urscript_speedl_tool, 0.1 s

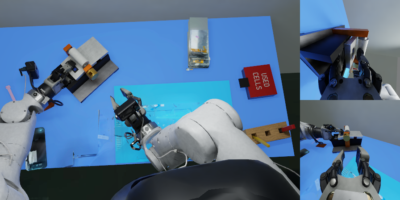R -109 897 252, -63 6 77, 78 0 63, 36. L -274 933 361, 58 23 78, 14 -97 18, 35. Camera 1005, 0 97 25, 100 0 0

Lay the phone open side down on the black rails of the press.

speedl(in_tool([0.000, 0.000, 0.000, 0.00, 0.00, 0.00]), a=5) # right
rq_move(180) # right
speedl(in_tool([0.005, -0.005, -0.018, 0.00, 0.00, 0.00]), a=5) # left
rq_move(181) # left
